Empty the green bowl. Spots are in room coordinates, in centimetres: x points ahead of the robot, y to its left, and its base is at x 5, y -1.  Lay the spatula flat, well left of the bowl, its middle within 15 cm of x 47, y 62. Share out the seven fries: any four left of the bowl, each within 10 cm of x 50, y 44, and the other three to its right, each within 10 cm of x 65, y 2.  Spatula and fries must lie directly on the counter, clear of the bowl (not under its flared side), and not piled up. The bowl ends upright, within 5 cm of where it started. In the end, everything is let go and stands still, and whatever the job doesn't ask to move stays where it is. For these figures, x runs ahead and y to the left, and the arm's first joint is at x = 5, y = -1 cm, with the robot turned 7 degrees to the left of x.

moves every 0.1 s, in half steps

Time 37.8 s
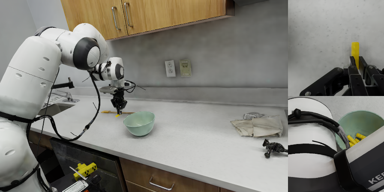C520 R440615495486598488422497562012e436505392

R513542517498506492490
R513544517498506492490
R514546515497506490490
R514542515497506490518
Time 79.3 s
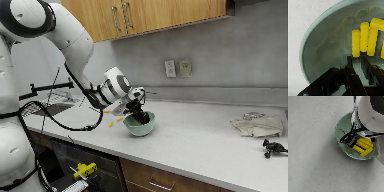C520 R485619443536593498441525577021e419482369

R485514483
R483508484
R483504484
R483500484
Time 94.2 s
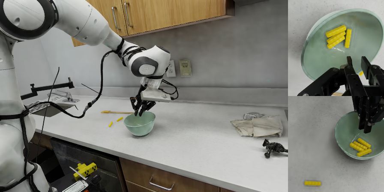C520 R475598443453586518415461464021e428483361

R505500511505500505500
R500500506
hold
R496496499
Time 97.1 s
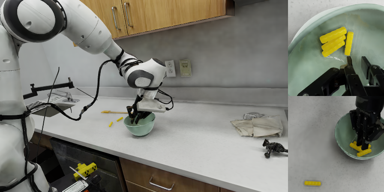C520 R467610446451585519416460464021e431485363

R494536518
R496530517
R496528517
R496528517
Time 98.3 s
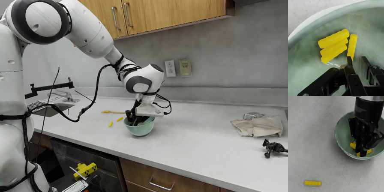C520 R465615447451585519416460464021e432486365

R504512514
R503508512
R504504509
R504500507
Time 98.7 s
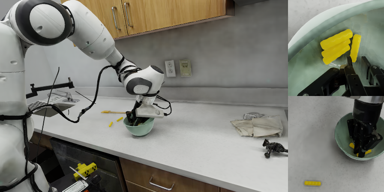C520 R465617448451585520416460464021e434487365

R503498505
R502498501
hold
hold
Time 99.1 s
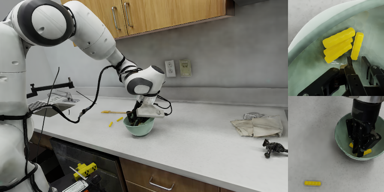C520 R466617449451585520416460463021e434487365

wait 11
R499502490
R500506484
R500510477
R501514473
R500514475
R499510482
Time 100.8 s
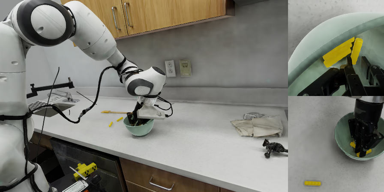C520 R466618446451585520416460463021e435487365

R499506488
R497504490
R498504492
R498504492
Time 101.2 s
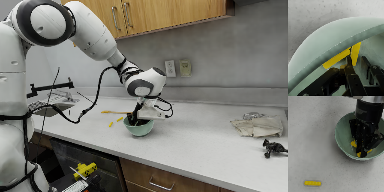C520 R466618446450584520416459463021e435487365

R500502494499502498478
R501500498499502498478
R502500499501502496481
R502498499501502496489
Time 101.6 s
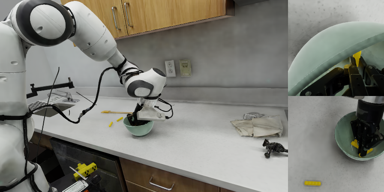C520 R466619445451585520416460464010e435487365

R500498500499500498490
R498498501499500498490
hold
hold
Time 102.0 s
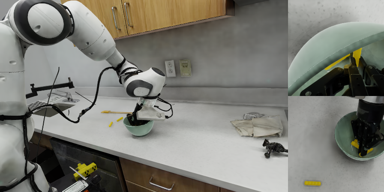C520 R466619445451585520416460464010e434487364

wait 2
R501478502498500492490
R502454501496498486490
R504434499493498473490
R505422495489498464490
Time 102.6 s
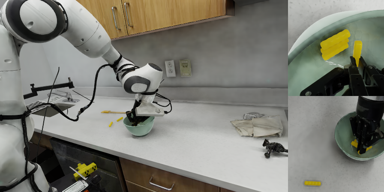C520 R466615446455587521414464463010e430485364

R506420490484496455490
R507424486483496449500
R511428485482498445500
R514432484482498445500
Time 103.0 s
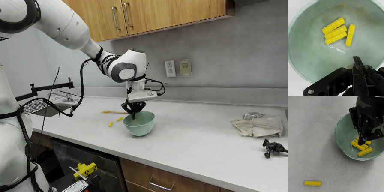C520 R468603447475596515409483461000e415479361

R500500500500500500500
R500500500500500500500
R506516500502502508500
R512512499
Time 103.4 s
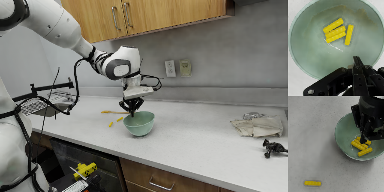C520 R467600446483598514408489462000e409477359

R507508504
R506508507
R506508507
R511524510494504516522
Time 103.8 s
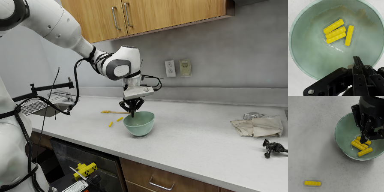C520 R468600446482598513408489462001e411477360

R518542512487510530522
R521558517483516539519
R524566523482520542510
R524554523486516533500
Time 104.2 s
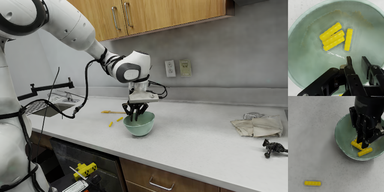C520 R468607446468594511409473468022e421481363

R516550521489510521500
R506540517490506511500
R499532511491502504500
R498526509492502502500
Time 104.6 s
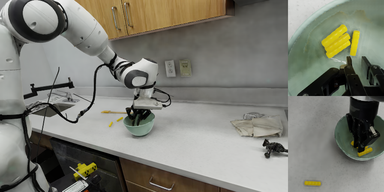C520 R469613447462592510411466471022e429485366

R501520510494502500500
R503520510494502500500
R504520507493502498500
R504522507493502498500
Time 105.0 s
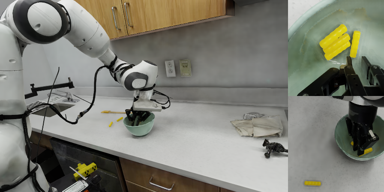C520 R467616448461592509411465471022e430486367

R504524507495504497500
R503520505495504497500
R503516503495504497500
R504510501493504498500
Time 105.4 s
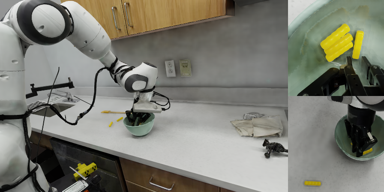C520 R467618449461592509411465471022e431487368

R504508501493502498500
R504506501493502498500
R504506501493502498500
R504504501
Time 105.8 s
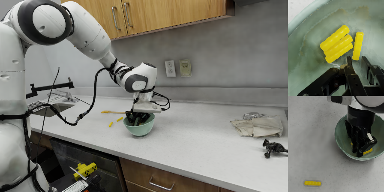C520 R467619448462592508411465472022e431487368

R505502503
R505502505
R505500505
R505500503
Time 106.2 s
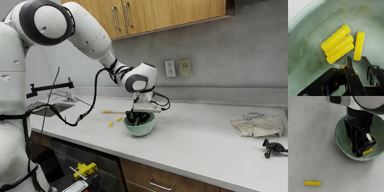C520 R467619449462592507410465473022e432487368

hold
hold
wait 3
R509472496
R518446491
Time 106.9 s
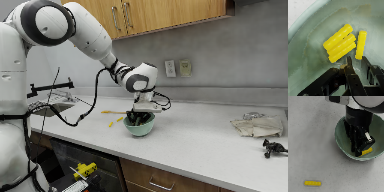C520 R468618449462592507410465473022e432487368

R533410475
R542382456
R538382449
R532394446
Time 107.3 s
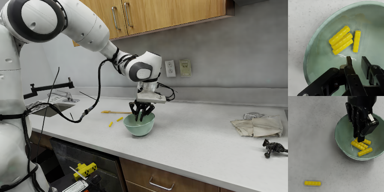C520 R475605446462592507410465475022e429485365

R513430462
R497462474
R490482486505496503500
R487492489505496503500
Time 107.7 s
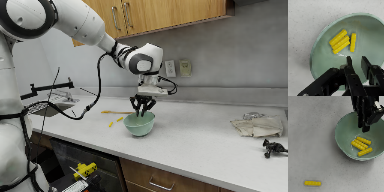C520 R477599443463593506409466475022e425482363

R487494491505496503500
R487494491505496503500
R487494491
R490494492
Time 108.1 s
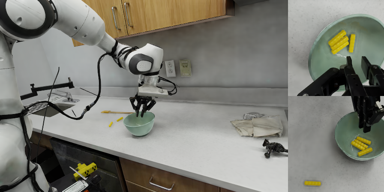C520 R477599442462592507410465473022e425482363

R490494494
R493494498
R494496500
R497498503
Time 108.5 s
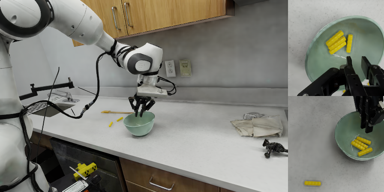C520 R476598441462592508410465473022e424482362

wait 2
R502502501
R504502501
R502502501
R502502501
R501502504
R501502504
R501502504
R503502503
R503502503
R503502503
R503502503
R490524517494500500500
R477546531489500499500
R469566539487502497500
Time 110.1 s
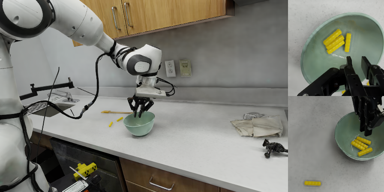C520 R473601443461592507411464473022e425482363

R471574541486500495500
R477568533488500495500
R487558520490500494500
R494548510492500494500
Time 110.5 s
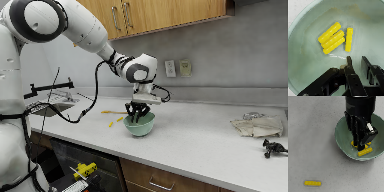C520 R468610448461592503411463475022e429485367

R499540502494500493500
R500534500496500493500
R501528498496500493500
R499524496496500493500
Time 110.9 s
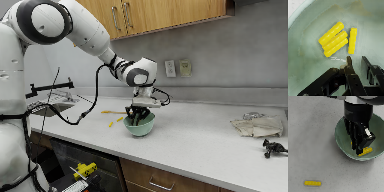C520 R467614449461592503411463475022e431486368

R498524494494500493500
R497524495494500493500
R497526497494500493500
R499522496496500493500
